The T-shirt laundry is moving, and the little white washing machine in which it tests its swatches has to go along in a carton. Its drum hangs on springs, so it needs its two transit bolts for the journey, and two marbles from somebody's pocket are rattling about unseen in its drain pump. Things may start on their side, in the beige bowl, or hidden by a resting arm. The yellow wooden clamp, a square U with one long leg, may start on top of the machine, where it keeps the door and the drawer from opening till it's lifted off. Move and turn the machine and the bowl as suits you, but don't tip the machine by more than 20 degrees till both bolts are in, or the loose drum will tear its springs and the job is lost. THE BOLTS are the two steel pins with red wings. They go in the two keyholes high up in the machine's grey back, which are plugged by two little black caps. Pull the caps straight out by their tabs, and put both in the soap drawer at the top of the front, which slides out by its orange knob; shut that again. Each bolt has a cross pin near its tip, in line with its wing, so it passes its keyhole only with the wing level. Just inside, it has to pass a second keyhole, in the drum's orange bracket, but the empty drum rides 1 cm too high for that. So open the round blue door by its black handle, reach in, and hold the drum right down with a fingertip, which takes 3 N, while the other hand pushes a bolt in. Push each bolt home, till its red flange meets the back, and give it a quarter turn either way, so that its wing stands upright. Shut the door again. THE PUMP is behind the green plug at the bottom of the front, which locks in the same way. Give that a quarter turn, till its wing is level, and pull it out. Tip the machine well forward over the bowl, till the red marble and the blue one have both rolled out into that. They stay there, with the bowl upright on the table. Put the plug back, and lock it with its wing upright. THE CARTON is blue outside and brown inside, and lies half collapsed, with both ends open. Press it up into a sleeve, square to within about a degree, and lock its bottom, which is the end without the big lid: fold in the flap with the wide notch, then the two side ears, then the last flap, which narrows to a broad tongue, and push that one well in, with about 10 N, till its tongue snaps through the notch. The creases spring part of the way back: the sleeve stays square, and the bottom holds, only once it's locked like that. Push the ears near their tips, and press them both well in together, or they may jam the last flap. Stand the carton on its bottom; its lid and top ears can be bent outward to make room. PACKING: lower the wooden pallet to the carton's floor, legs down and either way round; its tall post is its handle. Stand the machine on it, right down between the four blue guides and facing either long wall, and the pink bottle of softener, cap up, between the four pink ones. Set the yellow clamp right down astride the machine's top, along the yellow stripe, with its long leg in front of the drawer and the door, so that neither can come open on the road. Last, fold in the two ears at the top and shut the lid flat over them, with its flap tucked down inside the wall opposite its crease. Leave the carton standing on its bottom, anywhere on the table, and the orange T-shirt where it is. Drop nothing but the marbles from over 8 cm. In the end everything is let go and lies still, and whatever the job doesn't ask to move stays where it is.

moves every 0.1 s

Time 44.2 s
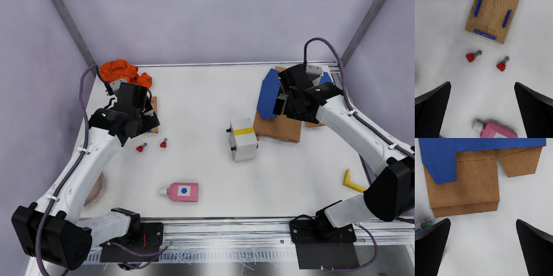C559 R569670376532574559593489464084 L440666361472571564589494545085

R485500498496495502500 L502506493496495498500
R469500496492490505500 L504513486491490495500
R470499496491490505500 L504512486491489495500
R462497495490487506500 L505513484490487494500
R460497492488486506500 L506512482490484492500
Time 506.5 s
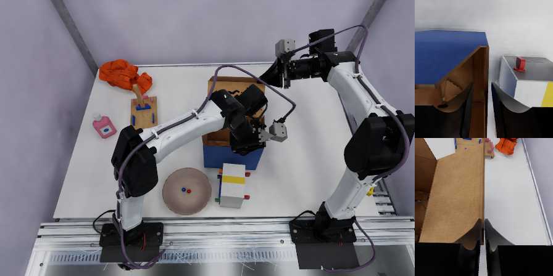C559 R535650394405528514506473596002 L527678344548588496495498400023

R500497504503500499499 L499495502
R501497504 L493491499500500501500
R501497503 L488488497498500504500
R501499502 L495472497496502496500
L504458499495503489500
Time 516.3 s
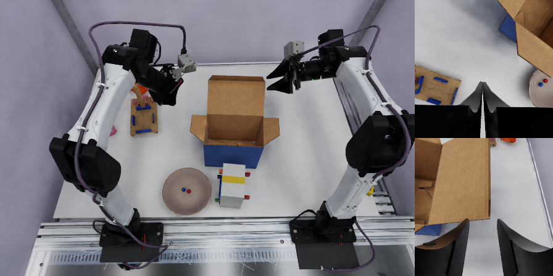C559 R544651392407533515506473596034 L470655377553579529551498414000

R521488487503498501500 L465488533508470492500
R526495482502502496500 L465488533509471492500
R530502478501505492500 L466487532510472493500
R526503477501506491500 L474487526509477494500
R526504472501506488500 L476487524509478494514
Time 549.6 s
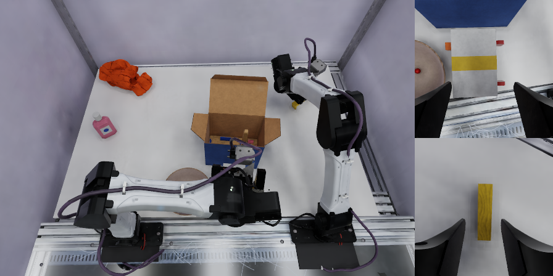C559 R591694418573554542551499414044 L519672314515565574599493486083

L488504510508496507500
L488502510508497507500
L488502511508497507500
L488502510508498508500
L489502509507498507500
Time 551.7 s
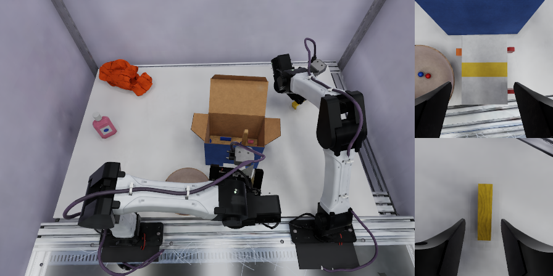C559 R591694418573554542551499414044 L516674317509560579599499489083

L518515504498501493500
L517512505498501494500
L511511505498501497500
L504510504499501500500
L499510502499501503500
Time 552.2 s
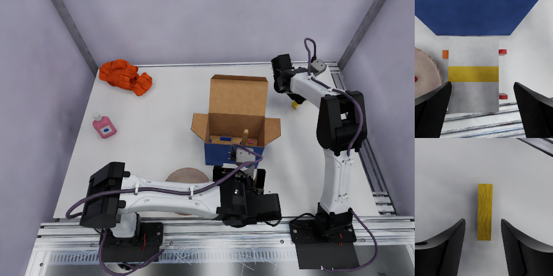C559 R591694418573554542551499414044 L520677318513559579599494489083

L496512502498501504500
L494514502498500505500
L492516502497500505500
L491518502496500506500
L491518501496500506500
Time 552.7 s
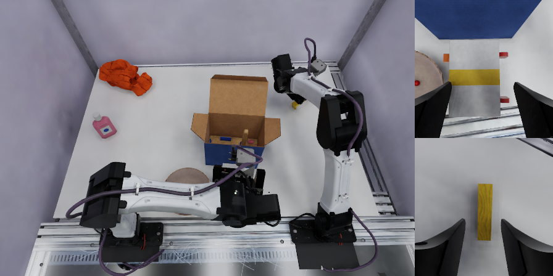C559 R591694418573554542551499414044 L519677319512557581599497488083

L493518500495500504500
L494517499494499503500
L495517498493499503500
L496516497493499503500
L496516497493499503500
L496516497493499503500
L496517496492499502500
L496516496493500502500
L496516496493500502500
L496516496493500503500
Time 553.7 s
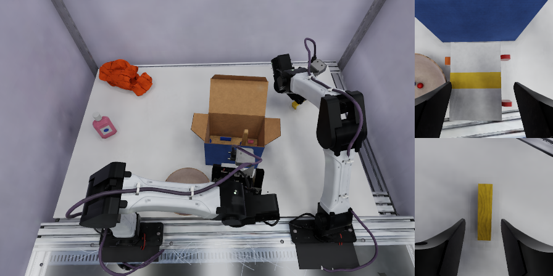C559 R591694418573554542551499414044 L518677320511556582599499488083

L497516496493500502500
L497516496493500502500
L497516496493500502500
L496511496493500503500
L495505497493499504500
L497500497493499504500
L500495498493500502500
L500494495495500500500
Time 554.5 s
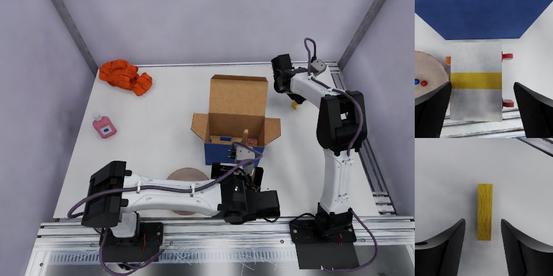C559 R591694418573554542551499414044 L517678320508559580599501489083

L497493493497500499500
L496493494
L498492495
L499491497
L500491498
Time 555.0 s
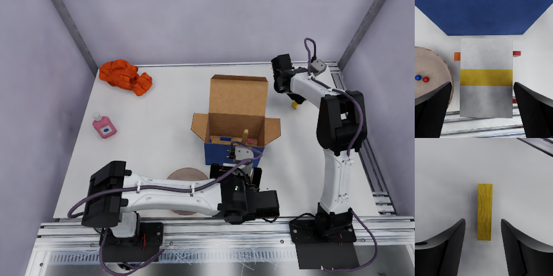C559 R591694418573554542551499414044 L516679320507561579599502490083

L500490498
L500490498501501497500
L501490498501501497500
L501491499501501497500
L501492500
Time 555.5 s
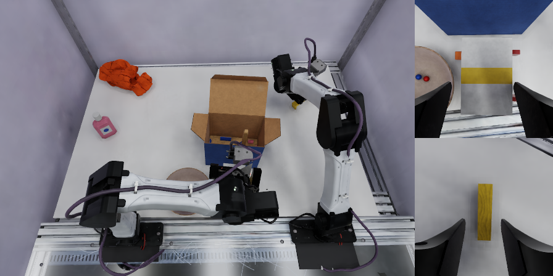C559 R591694418573554542551499414044 L515677319508561579599501489083

L501494501
L501497501
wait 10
L502501501
L503503501
L504506501
L504507501
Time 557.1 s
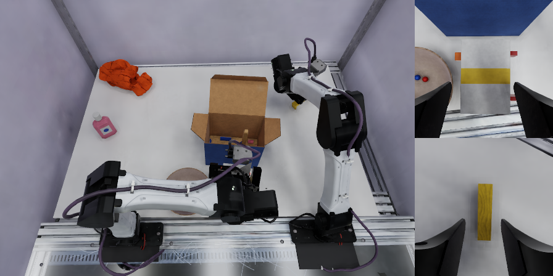C559 R591694418573554542551499414044 L516676319509561579599499490083

L503510501
L502512501
L501514500
L499517500
L498519500501500503500
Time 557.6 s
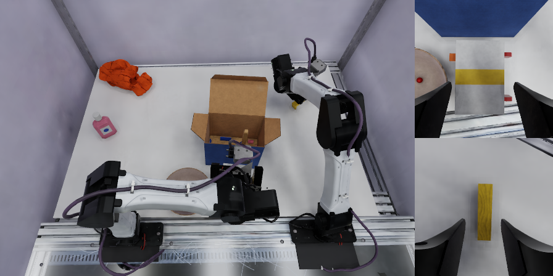C559 R591694418573554542551499414044 L518676319511560579599495490083

L497521500501500504500
L496520500500500504500
L497517500500500504500
L497516500500500504500
L496516500500500505500
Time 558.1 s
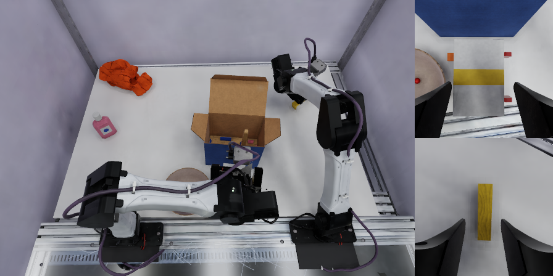C559 R591694418573554542551499414044 L518677319512560579599495489083

L495516500500500505500
L495516500500500505500
L496515500500500505500
L498509500500500503500
L500503500
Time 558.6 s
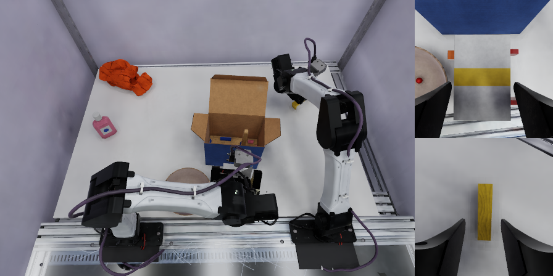C559 R591694418573554542551499414044 L517681319509560579599499489083

hold
hold
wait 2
L499499500500500500491
L499499500500500500491
L499499500500500500493
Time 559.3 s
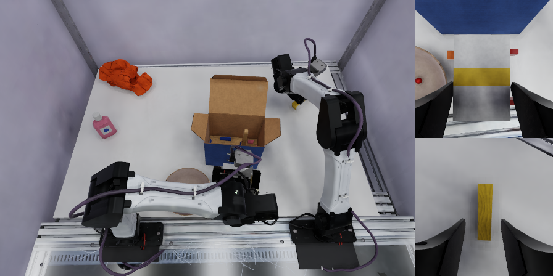C559 R591694418573554542551499414044 L517682319509560579599499489075

hold
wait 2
L499499500500500500491
L499499500500500500491
L499499500500500500493
hold
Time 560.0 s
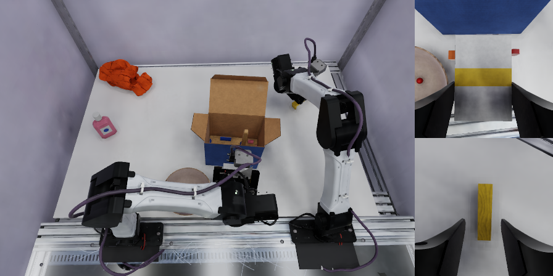C559 R591694418573554542551499414044 L517682319509560579599500489070

hold
hold
L501499500500500499460
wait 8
L489484498500501506490
L478468496500501512490
